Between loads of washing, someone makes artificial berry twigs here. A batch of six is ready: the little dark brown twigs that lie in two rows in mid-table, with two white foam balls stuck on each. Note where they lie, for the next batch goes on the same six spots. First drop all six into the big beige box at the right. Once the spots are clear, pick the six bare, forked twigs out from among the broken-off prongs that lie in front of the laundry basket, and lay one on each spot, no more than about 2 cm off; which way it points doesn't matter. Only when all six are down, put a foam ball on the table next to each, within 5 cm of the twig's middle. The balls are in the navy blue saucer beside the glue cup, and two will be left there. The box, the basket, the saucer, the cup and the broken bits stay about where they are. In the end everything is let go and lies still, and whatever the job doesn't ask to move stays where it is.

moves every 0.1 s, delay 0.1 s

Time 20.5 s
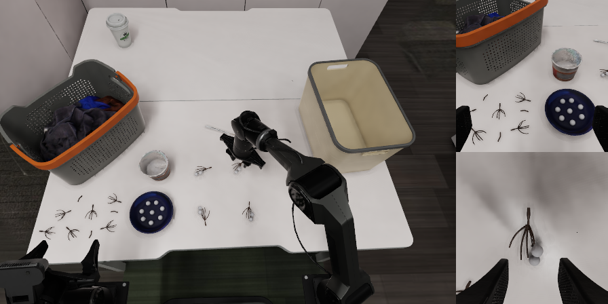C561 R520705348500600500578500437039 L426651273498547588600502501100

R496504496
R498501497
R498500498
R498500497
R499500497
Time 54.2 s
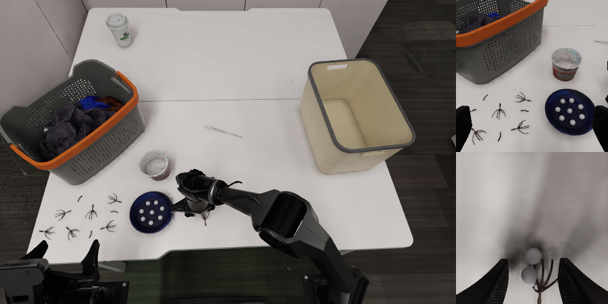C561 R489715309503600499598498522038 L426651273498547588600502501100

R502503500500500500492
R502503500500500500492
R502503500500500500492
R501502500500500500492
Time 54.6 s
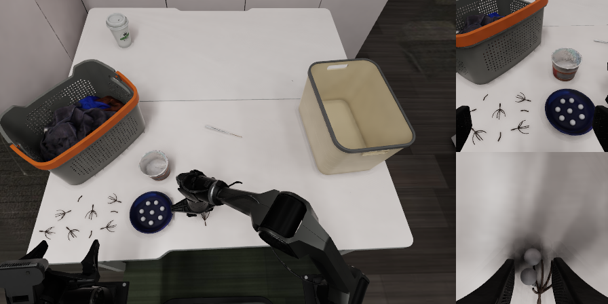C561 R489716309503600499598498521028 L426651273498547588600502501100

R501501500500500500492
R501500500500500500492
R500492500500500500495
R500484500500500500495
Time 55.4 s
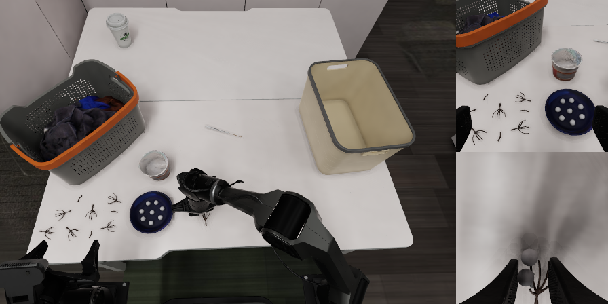C561 R490712308504600498598497521023 L426651273498547588600502501100

R499487504
R499490504
R499490504
R499490504
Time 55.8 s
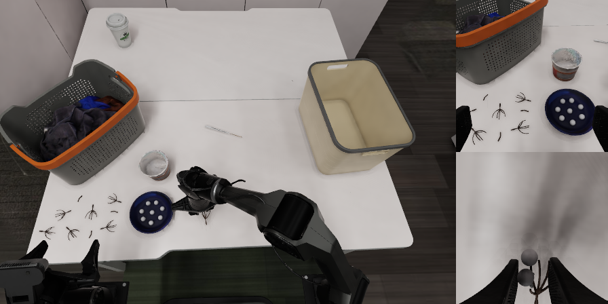C561 R490710308503600498598497521023 L426651273498547588600502501100

R498491503
R498494502
R499497501
hold
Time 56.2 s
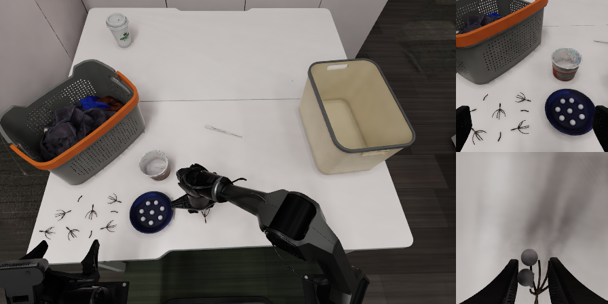C561 R490708309502600499598498521023 L426651273498547588600502501100

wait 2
R507496503500501501500
R514492507501503501500
R531478514502506502500
R544468519502509502500
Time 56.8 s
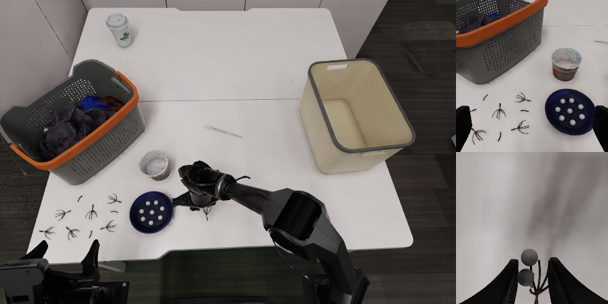C561 R492705311501600499598499519023 L426651273498547588600502501100

R547451521504509504500
R543438520505508505500
R539431516508505508500
R536429513511504510500
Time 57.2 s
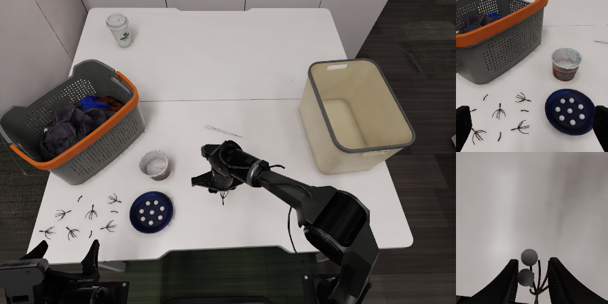C561 R506686319494600505599505509023 L426651273498547588600502501100

R542435516513506510500
R548440520513509509500
R559454525512513506500
R566465529510515503500
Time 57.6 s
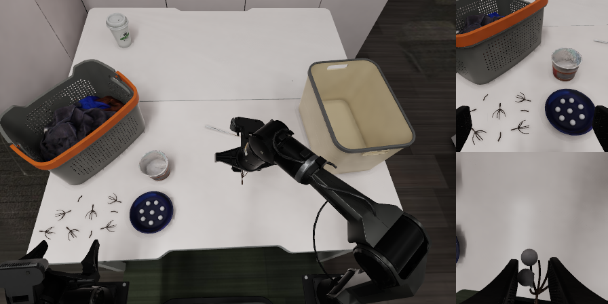C561 R520661326483596522598517502023 L426651273498547588600502501100

R572477532507517501500
R576485534506518499500
R577491535505518498500
R577493535504518497500
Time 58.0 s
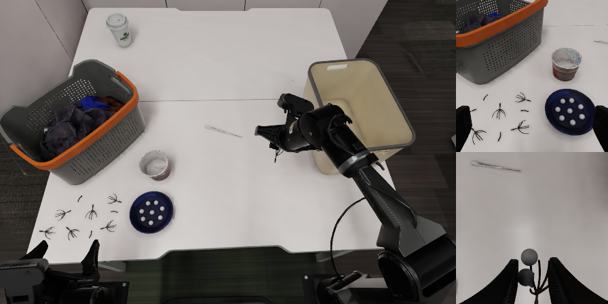C561 R544652337486593534596520483023 L426651273498547588600502501100

R577495537504518497500
R577497539503517497500
R577504540502516496500
R577508539501515496500
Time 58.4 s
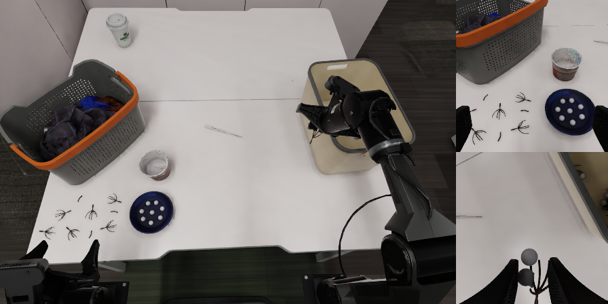C561 R570649349496591541591520463023 L426651273498547588600502501100

R577510539502514497500
R577511540504514496500
R577511540505513496500
R576511541506512496500
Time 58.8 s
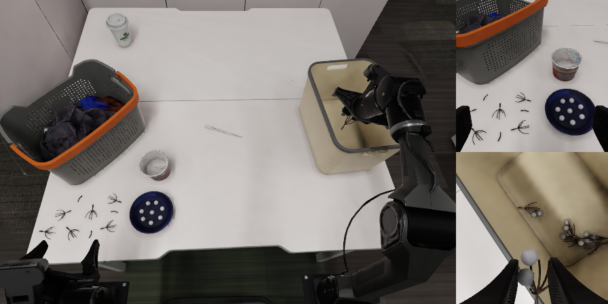C561 R596651361507590543584518448023 L426651273498547588600502501100

R567511537505509496500
R558511532504507497500
R542510525503505498500
R530509519502504499500
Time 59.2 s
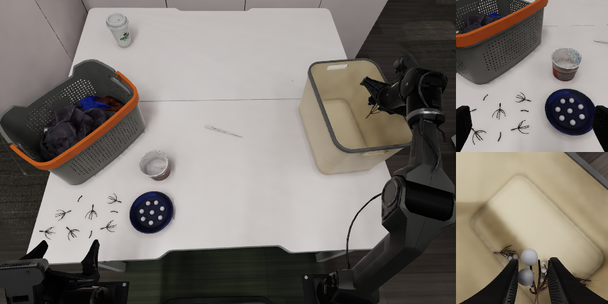C561 R618653372515588546578518440023 L426651273498547588600502501100

R516508512
R506507507
R502506504499500500517
R500506503499499500517
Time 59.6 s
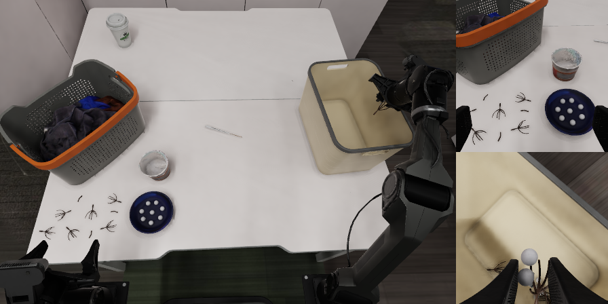C561 R624654375517587547576519438026 L426651273498547588600502501100

R500507503499499500509
R500507503
R500506503
R500504503
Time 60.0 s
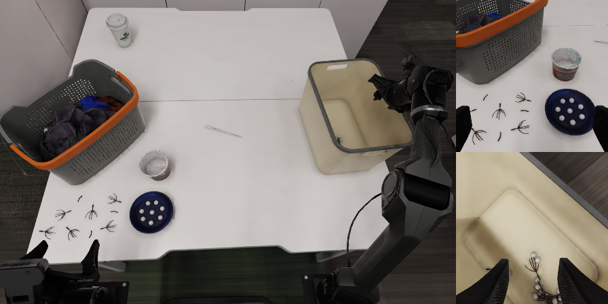C561 R624655375517587546576518438039 L426651273498547588600502501100

R500501502
R500499502
R500498501
hold
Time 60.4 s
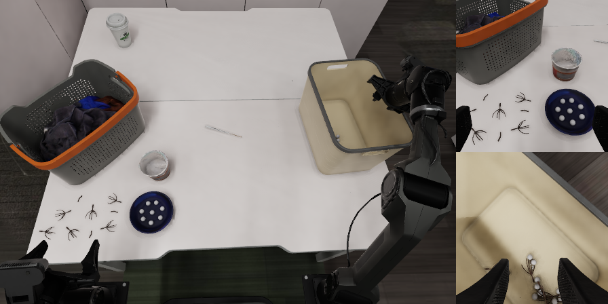C561 R624655376517587546576518438039 L426651273498547588600502501100

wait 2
L500504503496498497491
L500509507491497494491
L499519515481491487476
L499526522472486481480
L498530529468480477467
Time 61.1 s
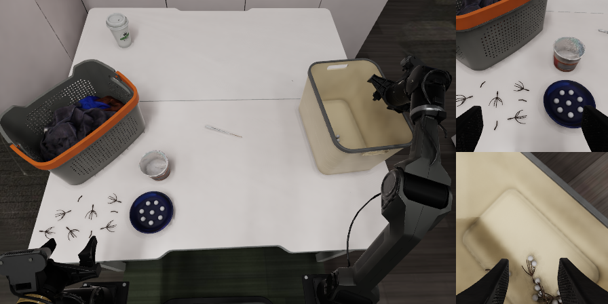C561 R624655376517587546576518438039 L426656276497560580600495507077

L499530533467476475476
L499532539469471477471
L499534544469467479481
L496542550471463484486
